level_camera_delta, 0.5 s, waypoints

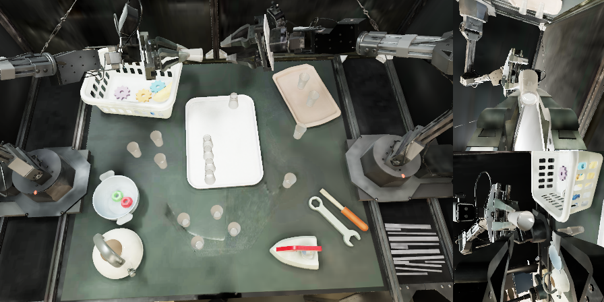R 6 589 538, -96 27 11, 27 96 -2, 52. L -102 584 527, 97 10 22, -23 23 94, 26. Camera 842, 0 91 41, 100 0 0

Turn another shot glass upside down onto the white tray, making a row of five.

R522516470508496464501 L440505495477489536494
